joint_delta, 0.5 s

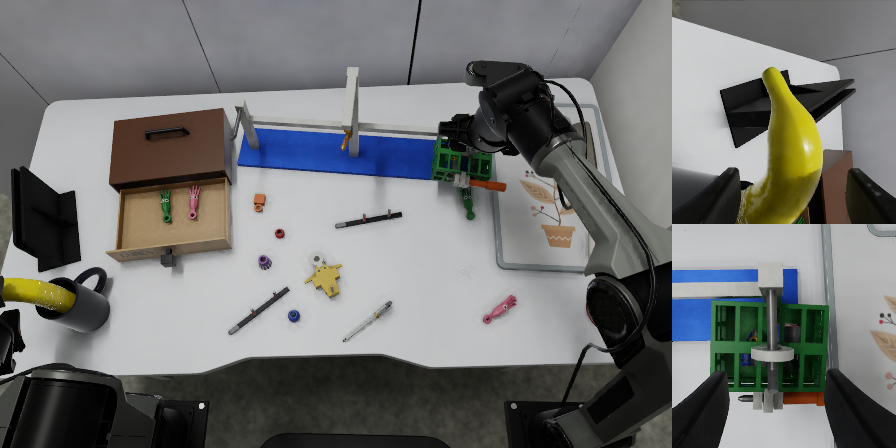R joints 17 105 -91 -14 60 28, 430 -203 187, 41 -4 -91, -11 -99 -1, 51. L joints 87 70 -27 -75 51 42, 177 522 173, 79 32 -52, 56 -4 83, 58. Camera 3 -5 844, 40 4 -92, 0 -100 -4

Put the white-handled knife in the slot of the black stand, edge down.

R402376667547389419501 L625430469603636434501
